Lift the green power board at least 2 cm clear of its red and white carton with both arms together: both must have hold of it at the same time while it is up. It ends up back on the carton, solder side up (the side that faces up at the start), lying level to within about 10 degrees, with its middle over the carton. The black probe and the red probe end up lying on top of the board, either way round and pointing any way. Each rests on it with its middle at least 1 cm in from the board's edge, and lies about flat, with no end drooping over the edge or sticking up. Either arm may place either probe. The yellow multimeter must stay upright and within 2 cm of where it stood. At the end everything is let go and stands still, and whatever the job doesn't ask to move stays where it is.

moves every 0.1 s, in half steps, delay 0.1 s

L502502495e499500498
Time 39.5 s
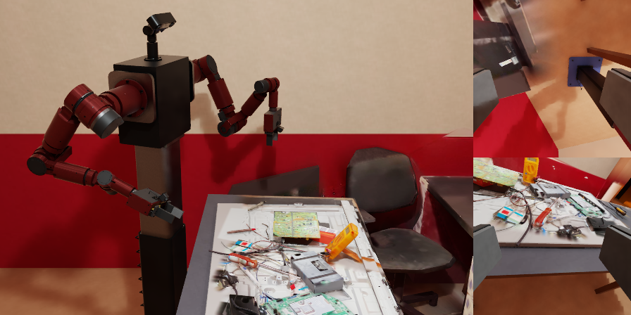C520 R454689617588536469479471407078e328657663 L545689813500600499465499406078e503667831

L506506481496498499500e499500496
L512514462491498499500e497502491
L517522441487498498500e495502485
L519526423482494498500e493504481
L520530408478492499500e493504479
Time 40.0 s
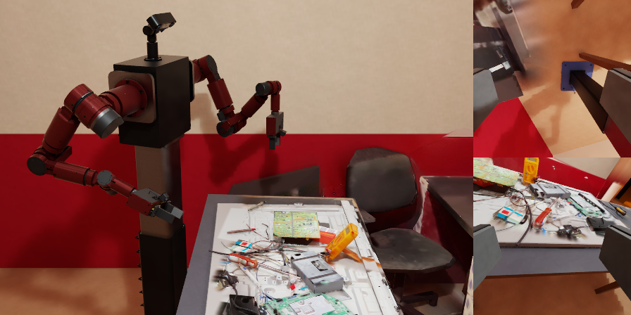C520 R454689617588536469479471407078e328657663 L548693803502600491468492406078e502668829

L518534391477492500500e491502476
L516534379473492501500e490502472
L511532371472490504500e488502468
L504530365470486506500e488502466
L499528358467484508500e486502467
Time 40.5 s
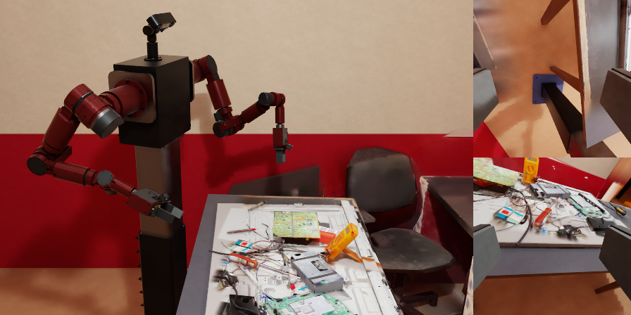C520 R454689617588536469479471407078e328657663 L553701772503594467477468408078e500669822

L494524355465484510500e484502468
L489520357466482512500e483500466
L484514363468482512500e483500466
L480510369469482513500e484498468
L479504378469480515500e484498468
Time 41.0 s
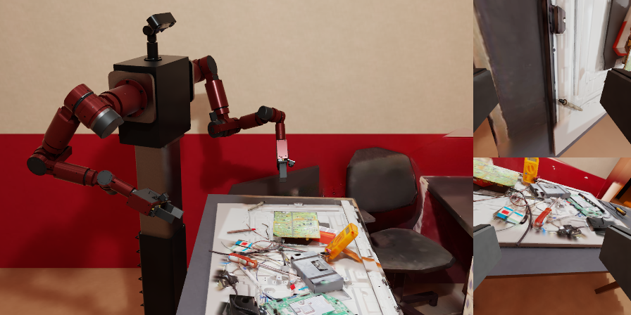C520 R454689617588536469479471407078e328657663 L552706734504579439497439421078e496669813

L479502389472482517500e485496469
L478500399475482518500e487494471
L481496413476482515500e487496475
L482496426479486514500e488496479
L484498438483488512500e491496480
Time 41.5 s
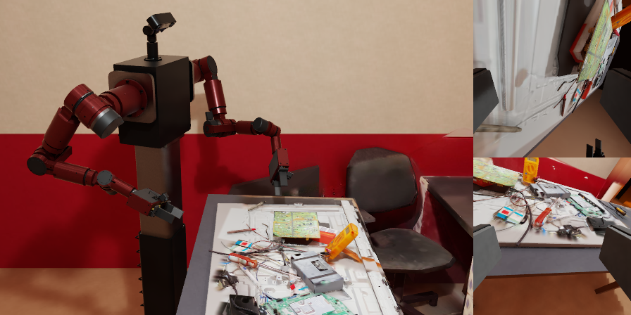C520 R454689617588536469479471407078e328657663 L547706707506562422519422440078e492668806

L489496451484490510500e492496484
L490496467490492508500e494498489
L494498483496496506500e496498495
L497500492e499500498
hold
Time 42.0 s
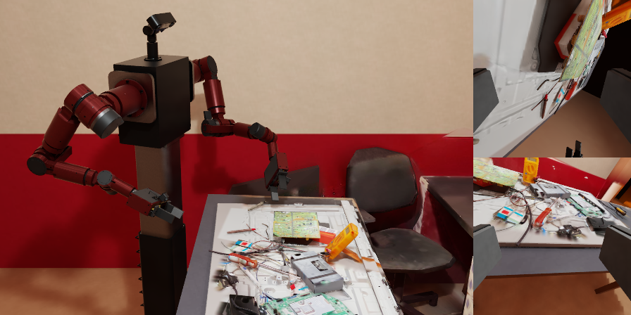C520 R454689617588536469479471407078e328657663 L545705697507555417529419449078e490667803

hold
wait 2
R503502501502500499500e502502499
R512506504509502497500e509510497
R527512509521506493500e519522493
R539518514529508492500e529532487
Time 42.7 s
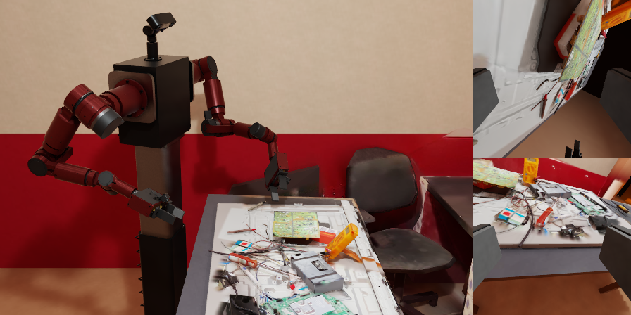C520 R455690618588536470477477405078e330659662 L545705697507555417529419449078e491667803

R552522520536508489500e539540484
R565524526544508486500e548546480
R573526531548508487500e558550477
R583524536553508487500e567552474
R591524539556510490500e576552470
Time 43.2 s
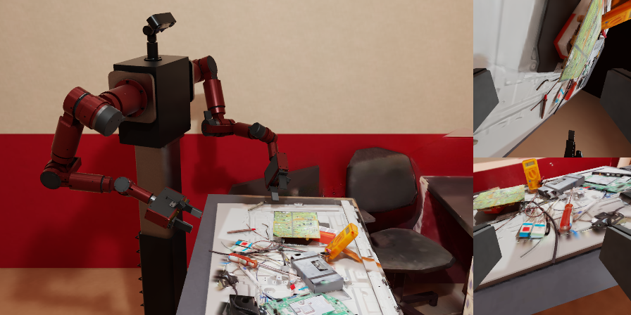C520 R471698624590538477469519407078e342670657 L545705697507555417529419449078e491667803

R596520542557508492500e584548467
R600516547557508492500e590542465
R600512547556508497500e595536463
R599510545553508500500e600530464
R596504542552510502500e600522464
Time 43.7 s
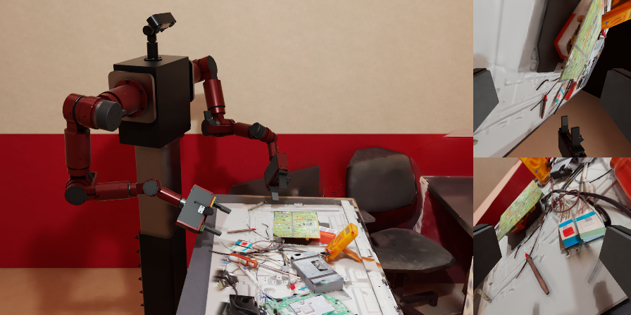C520 R495705637590543492462565434078e364681649 L545705697507555417529419449078e491667803

R591502539548510504500e599512462
R584498533543508506500e595506463
R578496527538510510500e592498467
R569492520535512509500e586492469
R560488514529510509500e576488470
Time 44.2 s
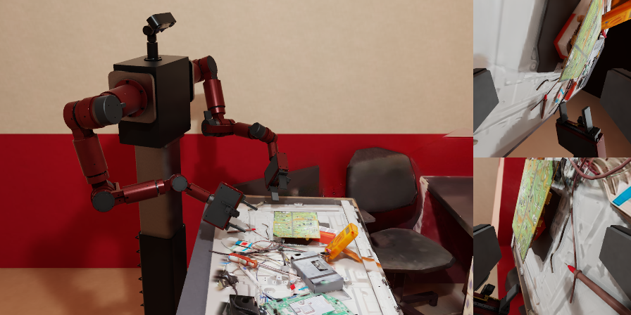C520 R517706646586551503452583472078e389683640 L545705697507555417529419449078e491667803

R552490509525510510500e570486475
R546488504520510508500e558484479
R534490500515510505500e547486483
R525492499510508505500e532490488
R515496499505504502500e519494493
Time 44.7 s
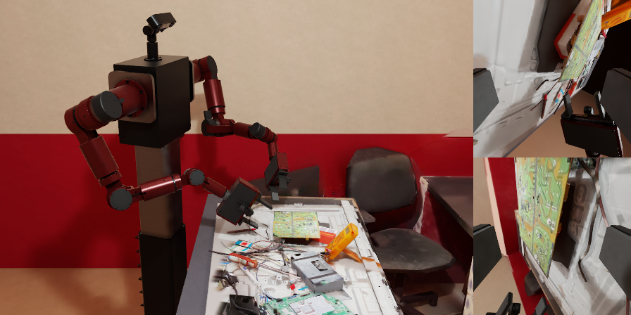C520 R528705648582557506444582494078e403680634 L545705697507555417529419449078e491667803

R506496500e508498497
hold
hold
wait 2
R508508499500500500477
R515518499500498500477
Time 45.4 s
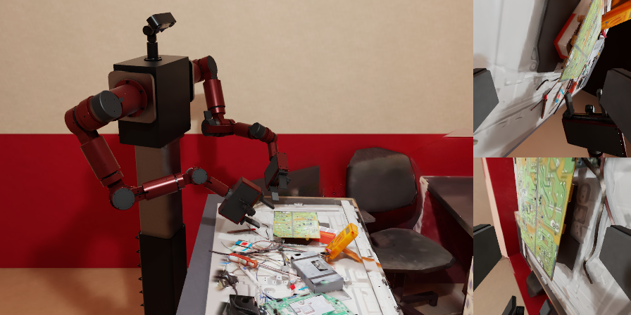C520 R529705648582557506443582496071e406679634 L545705697507555417529419449078e491667803

R517522500500498500492
R513516500
R513514500
R517518500
R519522500
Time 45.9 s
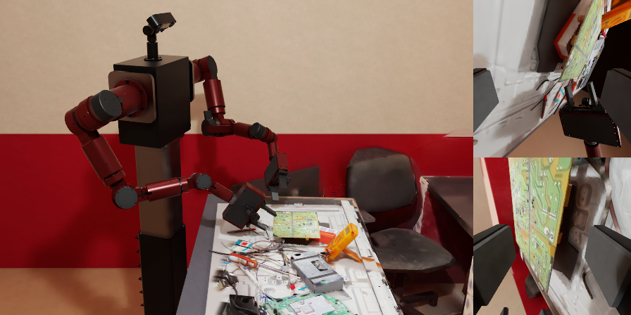C520 R533709647582557506443582496055e408678634 L545705697507555417529419449078e491667803

R513514502
R515512501
R520516501
R520512501
R520510503
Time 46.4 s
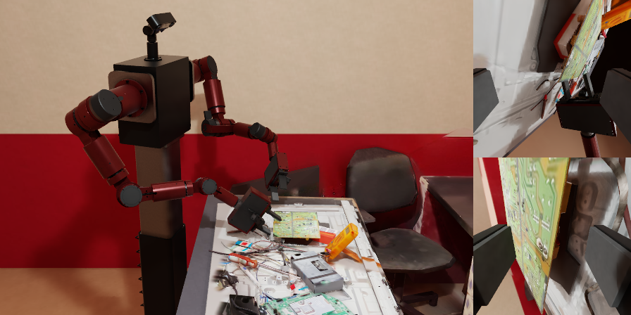C520 R538714647582557506443582496055e412677636 L545705697507555417529419449078e491667803

R524508502
R518504502
R516502503
R518506502
R511502502500498500479
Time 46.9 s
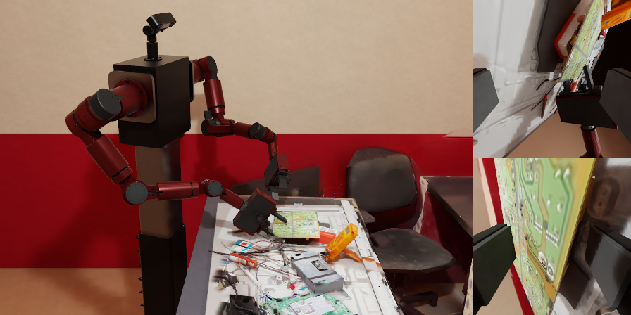C520 R543716648582557506443582496055e417676637 L545705697507555417529419449078e491667803

R503500501501498502479
R500500500500500500493
hold
hold
hold
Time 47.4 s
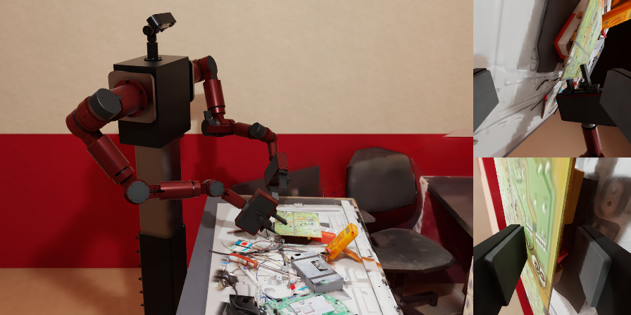C520 R544716648582557507443582495036e417675637 L545705697507555417529419449078e491667803

R500486500502500487464
R500472500502500470464
R496474499503500467470
R494478502504500469474
R498476501503502467477
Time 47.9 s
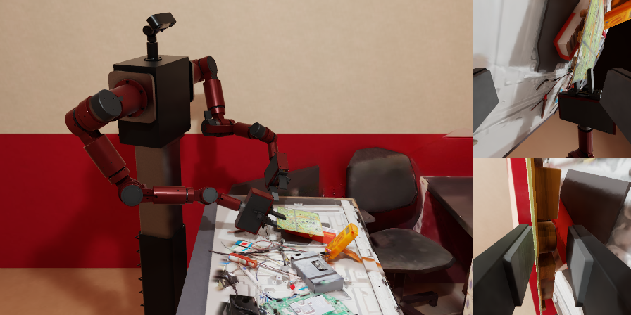C520 R544709648592538508463593496023e411679641 L545705697507555417529419449078e491667803

R497476503505502466480
R497490503505500483483
R499500503504500499483
R500498500500500500483
hold
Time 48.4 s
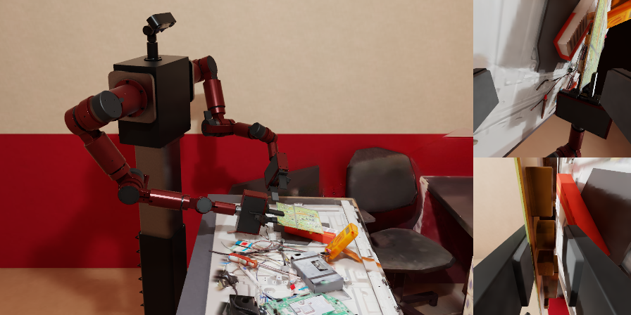C520 R544705648597521508479598498018e408681651 L545705697507555417529419449078e491667802

hold
hold
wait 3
R492500507 L500504494500498500482
R485500516 L500510487500498500482
R488502513 L498506490500500500495
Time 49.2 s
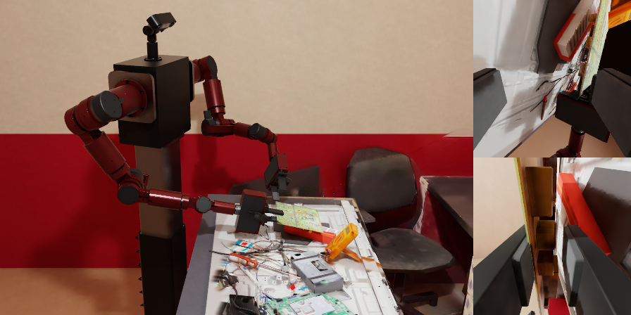C520 R543705649597521508479598498018e407681652 L545706696508555417529419450062e490666802

R488502513 L498506490
R483502519 L500510487
R488502513 L501506491
R488502513 L500504489498498501500
R483500519 L501508485
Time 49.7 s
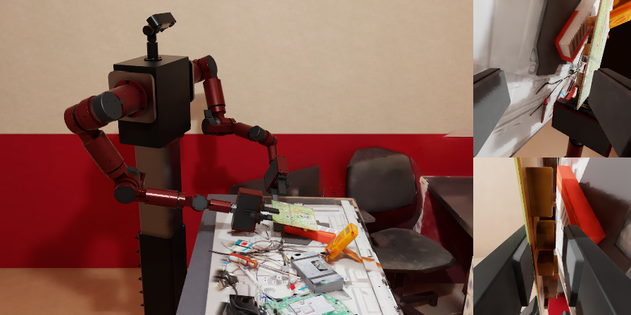C520 R539705653597521508479598498018e403682655 L545708693508554417529419450060e491665800

R486502514 L498506490e511494500
R486502514 L499504492e513494502
R483500517 L501508491
R488500513 L502504493
R488502513 L502502493
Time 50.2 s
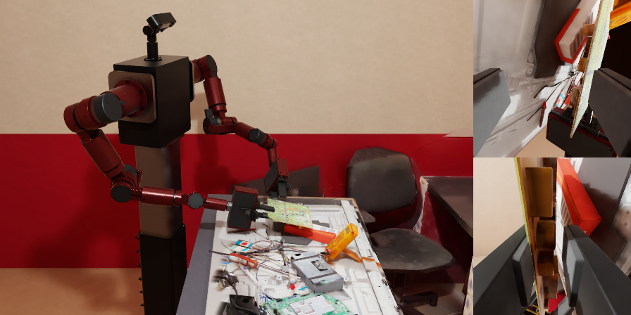C520 R536705657597521508479598498018e399682659 L545710691508554416530418450060e493663799

R483502519 L501504491
R488502513 L500502494
R488500513 L500502494
R483500519 L500504489
R488502515 L501502491
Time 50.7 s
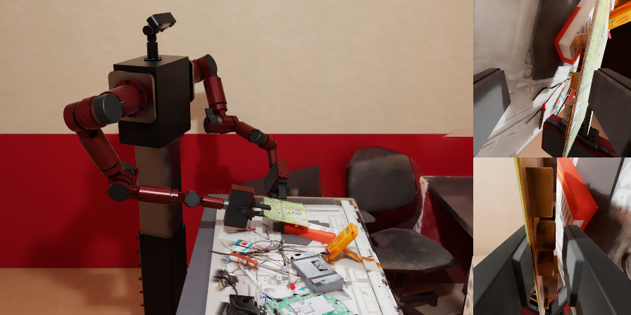C520 R532705660597521508479598498018e396682662 L545711689508554416530418450060e494661798

R488502513 L502500493
R483500517 L501502491e515490501
R488502513 L500502494e514492503
R488502513 L503504497
R485500516 L501504491
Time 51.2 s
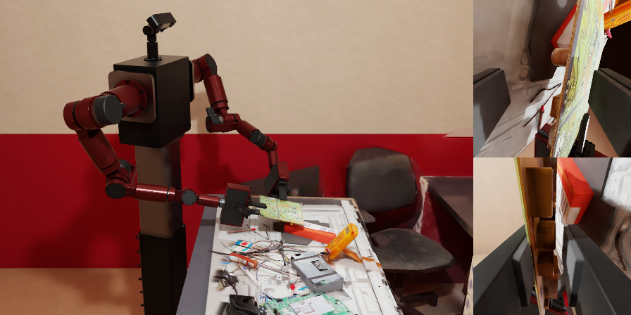C520 R529705664597521508479598498018e393682666 L545711687508554416530418450060e497659797

R488500513 L501500491
R494500506 L501498497500500500467
L500500500500500500467
L500500500500500500482
L500500500500500500492
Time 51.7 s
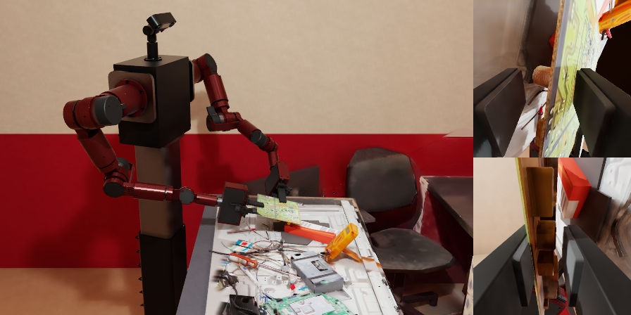C520 R527705666597521508479598499018e391681668 L546711686508554416530418451036e497657796

L500500500500500500492
L500502500501500502492
R500488500 L500490500
R500476500 L500476500
R501450502 L498452501
R501430502 L498432501
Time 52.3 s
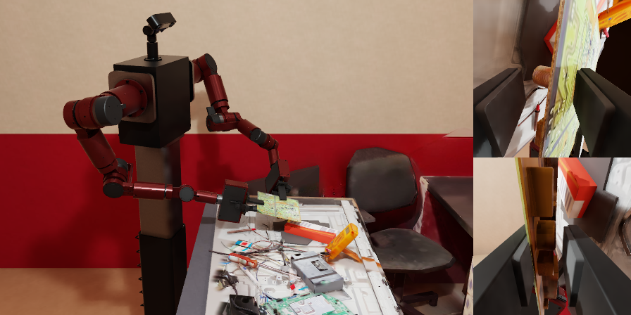C520 R527701666597521508479598500018e390682667 L546707686508554416530419450036e497657796

R500454500 L500458500
R500488500 L500490500e505502509
Le507502508
hold
hold
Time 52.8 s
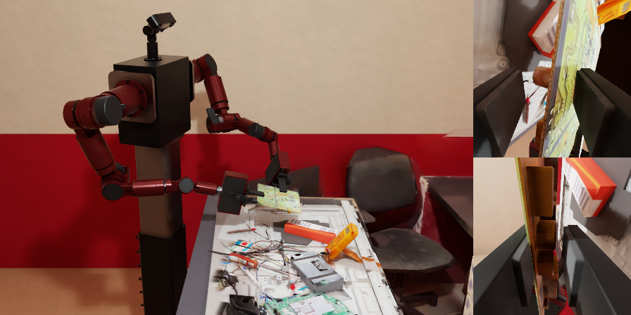C520 R527694666597521508479598500018e390682663 L546700686508554416530418450036e497659798

hold
R500510500 L500512500
R500522500 L500524500
R500528500 L498530501
R500526500 L498526501
R500526500 L500524500
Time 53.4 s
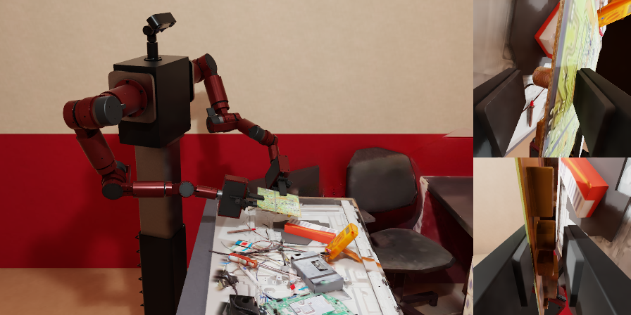C520 R527699666597521508479598499018e390682665 L546704686508554416530418450036e498658797

R500526500 L500526500
R500528500 L500528500
R500522500 L500522500
R500510500 L500510500500498500525
L500502500500498500525
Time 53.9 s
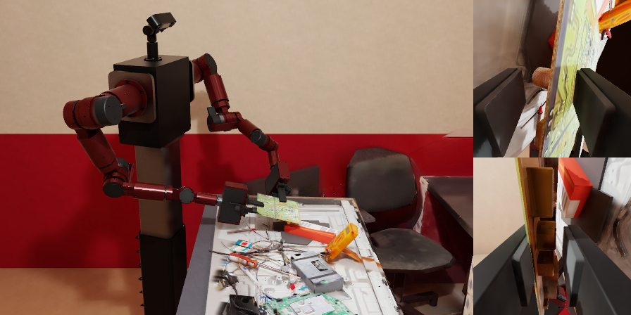C520 R527705666597521508479598498018e391682668 L546711686508554416530419450041e498657796

L498500501500500500513
hold
hold
hold
R510500492 L498498507
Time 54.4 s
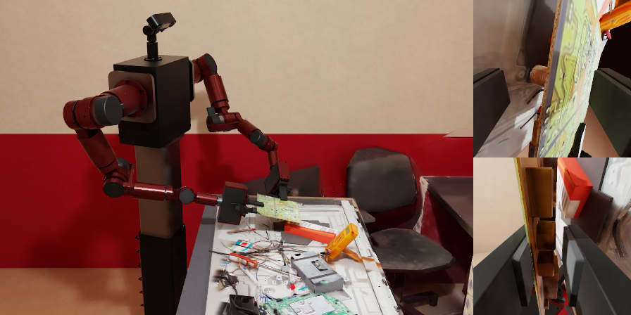C520 R527705666597521508479598497018e391682668 L546711686509554416531419451060e498658797

R520500484 L498496513
R523498481 L498496518e503518525
R521498482 L498496518e503518526
R521500482 L499498520
R523500481 L500496519
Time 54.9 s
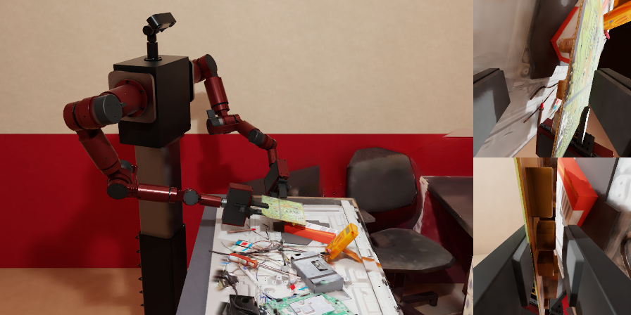C520 R531705662597521508479598498018e395682664 L545709689509554416531419451060e497661801

R523498481 L498494518
R523498481 L498494518
R523500481 L498496518
R523500481 L504494518
R523498481 L508492516
